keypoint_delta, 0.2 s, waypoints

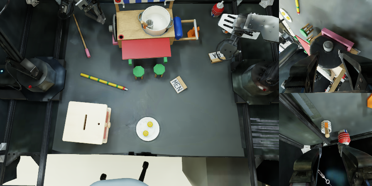R 386 696 445, 20 86 46, -91 -1 41, 33. L -160 691 477, 53 66 -53, -3 64 77, 39. Camera 818, -1 97 22, 100 1 0

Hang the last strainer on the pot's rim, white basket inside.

R503510503506500495499500501 L500500500500503504500497497
